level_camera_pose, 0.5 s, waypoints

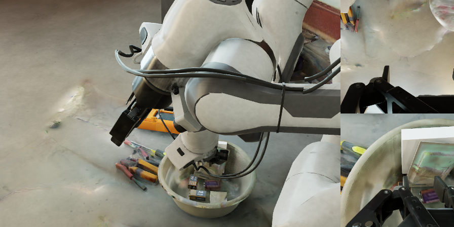R 92 808 907, 9 84 53, 98 2 -20, 41. L -79 494 644, -42 87 25, -47 3 -88, 87. Camera 896, 0 58 82, 100 0 0
R523702477509584553598502480041 L480623411458587525453503412087

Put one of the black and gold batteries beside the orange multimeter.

R519705474503599515598500479041
